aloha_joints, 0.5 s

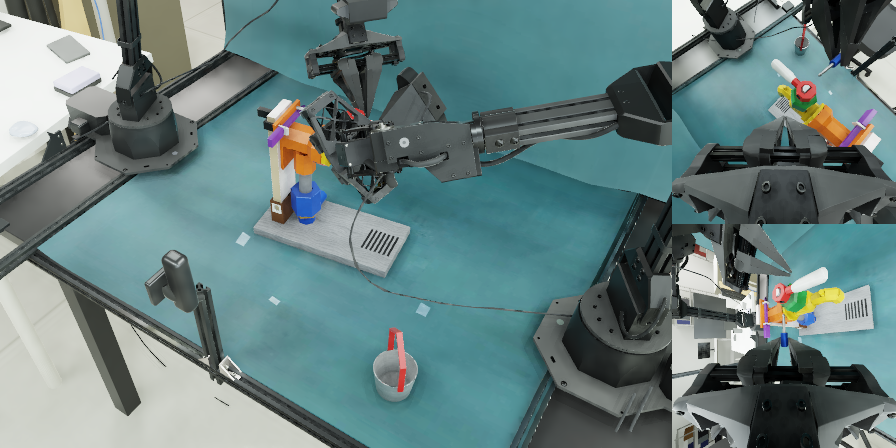R joints 31 -1 15 -59 62 156, -75 -35 257, 51 66 -55, 4 -66 -75, 11. L joints 21 8 -2 -37 67 71, 60 -4 239, -41 -50 -76, -77 64 0, 0. Camera -682 -439 796, 61 40 -69, 55 -84 0
[0.372, 0.139, -0.030, -0.654, 1.167, 1.241, 0.00, 0.547, -0.011, 0.262, -1.021, 1.089, 2.725, 0.16]

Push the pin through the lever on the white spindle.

[0.358, 0.133, -0.021, -0.652, 1.153, 1.229, 0.00, 0.522, -0.039, 0.279, -1.016, 1.047, 2.703, 0.00]
